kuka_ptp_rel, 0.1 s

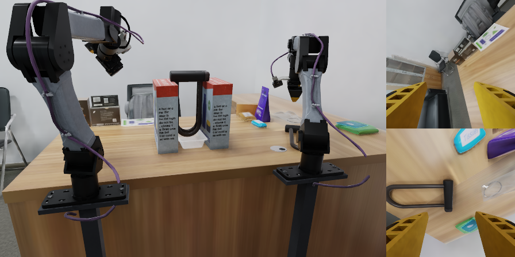R joints -24 127 131 -86 2 -85, 409 -520 178, 11 -9 -99, 87 -48 14, 76. L joints -18 69 69 -23 -32 45, 375 307 347, 90 28 -33, -11 -59 -80, 76. Camera -604 174 372, 93 -20 -30, -21 -98 0

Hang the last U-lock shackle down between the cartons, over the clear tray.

R: PTP_REL {A1 -0.92, A2 1.16, A3 0.19, A4 0.26, A5 0.00, A6 -0.50}
R: GRIP(76.0)
L: GRIP(76.2)
